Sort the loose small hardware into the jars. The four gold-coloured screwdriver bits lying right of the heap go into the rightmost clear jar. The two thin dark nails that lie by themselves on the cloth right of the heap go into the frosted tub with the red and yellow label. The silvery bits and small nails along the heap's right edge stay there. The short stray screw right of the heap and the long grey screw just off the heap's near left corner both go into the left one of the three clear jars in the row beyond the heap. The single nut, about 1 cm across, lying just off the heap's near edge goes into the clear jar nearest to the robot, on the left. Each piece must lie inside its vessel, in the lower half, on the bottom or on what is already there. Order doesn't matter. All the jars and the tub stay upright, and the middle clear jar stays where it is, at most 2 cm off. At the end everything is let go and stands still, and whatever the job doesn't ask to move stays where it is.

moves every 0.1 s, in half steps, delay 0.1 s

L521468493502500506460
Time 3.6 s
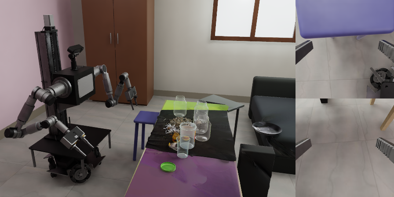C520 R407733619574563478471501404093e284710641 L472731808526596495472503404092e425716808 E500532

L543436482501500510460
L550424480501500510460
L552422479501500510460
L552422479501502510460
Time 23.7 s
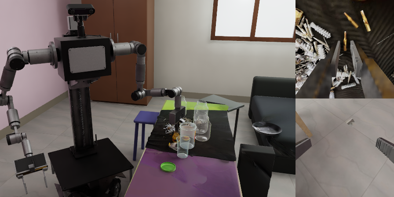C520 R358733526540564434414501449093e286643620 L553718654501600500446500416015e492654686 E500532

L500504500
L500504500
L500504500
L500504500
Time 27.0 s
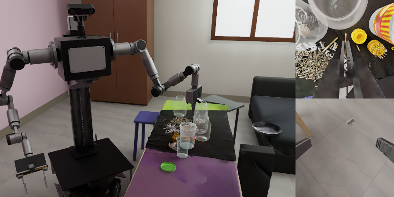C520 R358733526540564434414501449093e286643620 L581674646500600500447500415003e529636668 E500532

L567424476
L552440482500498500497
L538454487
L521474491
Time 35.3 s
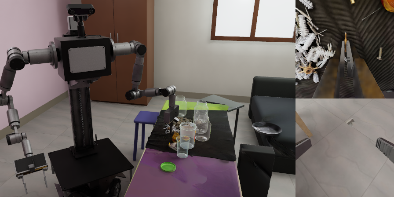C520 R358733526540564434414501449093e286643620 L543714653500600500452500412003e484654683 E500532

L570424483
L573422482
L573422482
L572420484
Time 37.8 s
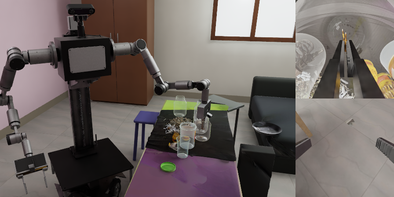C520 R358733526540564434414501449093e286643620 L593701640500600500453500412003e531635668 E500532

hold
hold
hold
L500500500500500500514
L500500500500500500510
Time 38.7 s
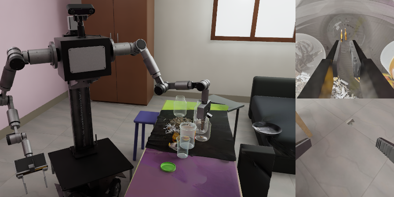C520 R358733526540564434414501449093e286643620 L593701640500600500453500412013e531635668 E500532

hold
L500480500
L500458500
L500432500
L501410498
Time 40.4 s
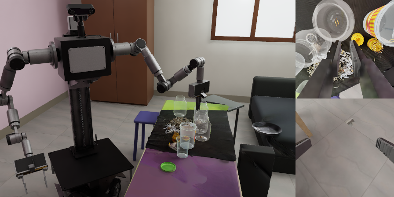C520 R358733526540564434414501449093e286643620 L584666640501600499426500433013e534631666 E500532

L494512499500504500500e493508505
L476544498504520498500e471532518
L452582500507536495500e446556538
L423608501506548497500e424570555
L398618505504556500500e409572570
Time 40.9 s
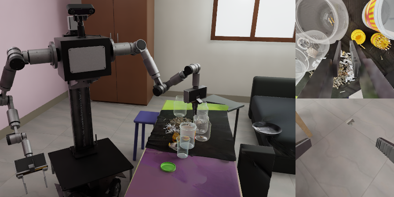C520 R358733526540564434414501449093e286643620 L576678640503600502414504449013e527639671 E500532

L380614511501556505500e402562577
L378598515499550506500e406548578
L394574512496538507500e421532565
L434542510497522505500e452516539
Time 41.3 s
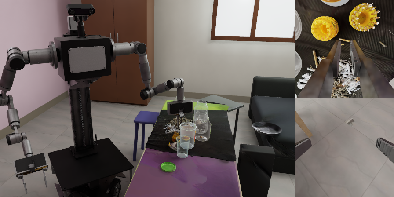C520 R358733526540564434414501449093e287643620 L553700641502600501401502486013e509651685 E500532

L474516508499508502500e481506517
L494504503
L500500500
hold
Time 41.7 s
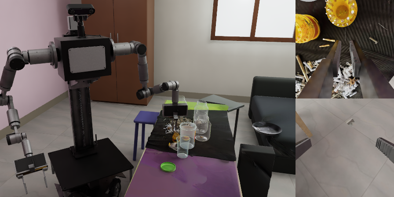C520 R358733526540564434414501449093e287643620 L547704642500600499400500492013e502653690 E500532

hold
L500524500e494502503
L500570500e481504512
L501578503e479504513
L499538502e490502506
L499506502
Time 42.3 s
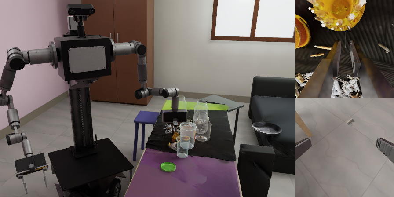C520 R358733526540564434414501449093e287643620 L547716642500600499400500493013e500653692 E500532

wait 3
L500502500
L500506500
L500506500
L500504500
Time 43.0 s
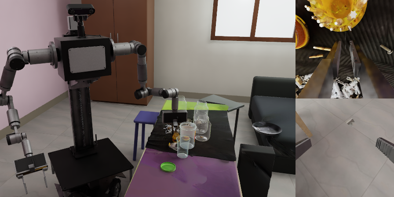C520 R358733526540564434414501449093e287643620 L547717642501600499400500493013e500653692 E500532

L500504500
L500504500
L500504500
L500504500
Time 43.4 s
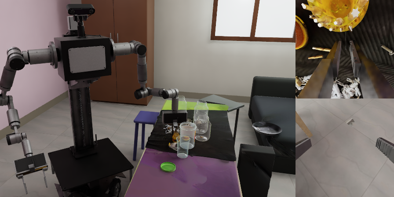C520 R358733526540564434414501449093e287643620 L547717642501600499400501493013e499653692 E500532

L498504499
L500504500
L500504500
L500504500
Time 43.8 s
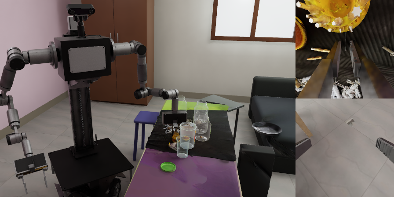C520 R358733526540564434414501449093e287643620 L547718642501600499400501492013e499653692 E500532

L500506500
L500504500
hold
hold
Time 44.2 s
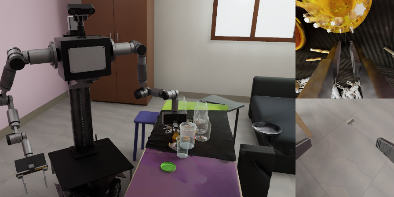C520 R358733526540564434414501449093e287643620 L547719642501600499400501492013e499653692 E500532

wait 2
L500500500500500500487
L500500500500500500487
hold
L504500500
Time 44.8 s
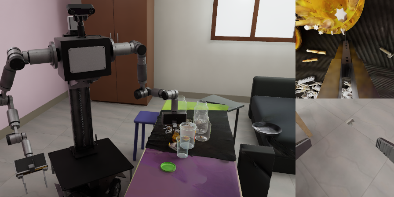C520 R358733526540564434414501449093e287643620 L545719642500600499400499493000e499653692 E500532

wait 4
L503478499
L503454499
L502424501
L500402500
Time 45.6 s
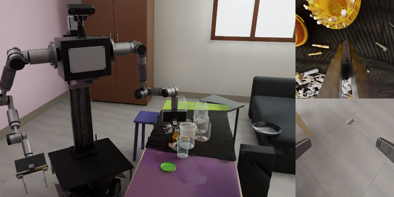C520 R358733526540564434414501449093e287643620 L546712643500600500400500493000e500653691 E500532

L504392493
L508390491
L525400466496500500500
L538412446491500499500
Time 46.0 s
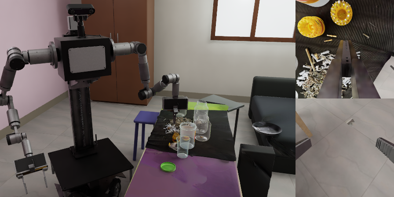C520 R358733526540564434414501449093e287643620 L547690641500600499400500493000e508650682 E500532

L543414437489500498500
L544416436489500498500
L544416436489500498500
L543416437491500499500
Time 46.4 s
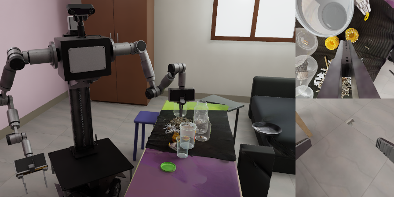C520 R358733526540564434414501449093e287643620 L556672628501600492400500493000e520642668 E500532

L536432449491500499500
L528446460492500498500
L515470479
L506492494
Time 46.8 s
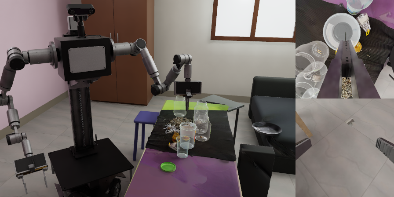C520 R358733526540564434414501449093e286643620 L563658617502599486400501493000e528633658 E500532

hold
hold
L500508496e497502501
L504536486499498502500e490510506
L508570479e479522516
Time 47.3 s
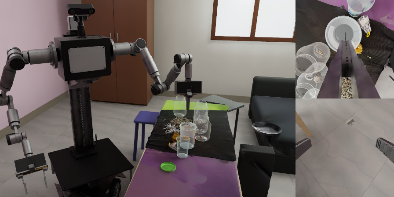C520 R358733526540564434414501449093e286643620 L564660617501599486400500493000e528634658 E500532

L509598477e472530525
L507618483e466534531
L505630491e462536534
L501632498e464532535
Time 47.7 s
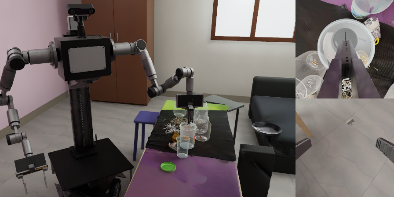C520 R358733526540564434414501449093e286643620 L566685612501599485400500492000e521641664 E500532

L499616506e469526530
L496592511e474520524
L497556510503500499500e485512514
L497522505e494504506
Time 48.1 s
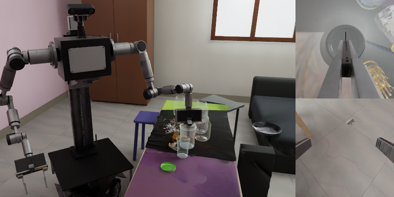C520 R358733526540564434414501449093e286643620 L565704614501599486400500492000e515645669 E500532

L499504502
hold
hold
hold
L500500500500500500514
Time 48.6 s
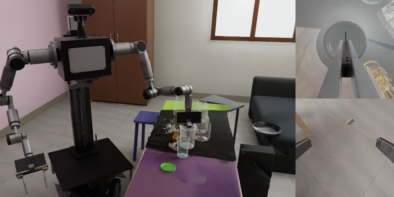C520 R358733526540564434414501449093e286643620 L565706614501599487400500492000e515646670 E500532

L500500500500500500512
L500500500500500500506
hold
hold
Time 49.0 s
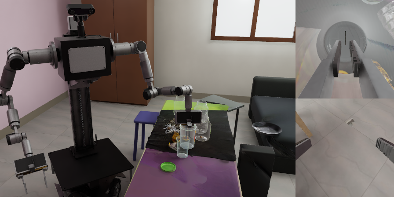C520 R358733526540564434414501449093e286643620 L565706614501599487400500492012e515646670 E500532

hold
L500480500
L500458500
L500432500
L501412498
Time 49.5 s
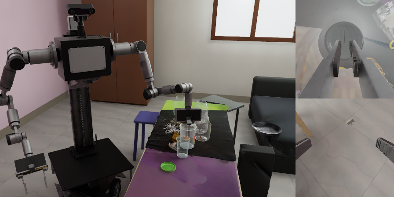C520 R358733526540564434414501449093e286643620 L565700614501599487400500492012e516645668 E500532

L500414500
L497424501
L490438506500492500500
L483446509502482501500
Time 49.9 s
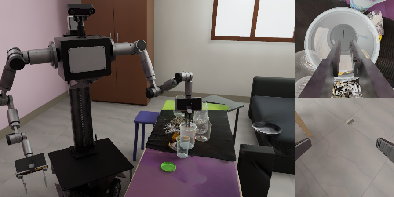C520 R358733526540564434414501449093e286643620 L564683615501599487400500491012e519641664 E500532

L473454514503474502500
L469456517503470502500
L467458520503468502500
L466458519503468502500
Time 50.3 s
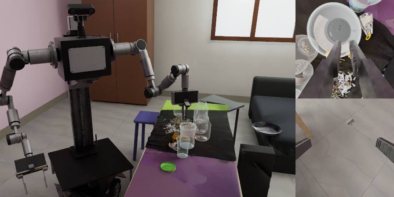C520 R358733526540564434414501449093e286643620 L558672618502599490404499471012e517640658 E500532

L469464517502470504500
L472466516502472504500
L483480509502486501500
L497496501
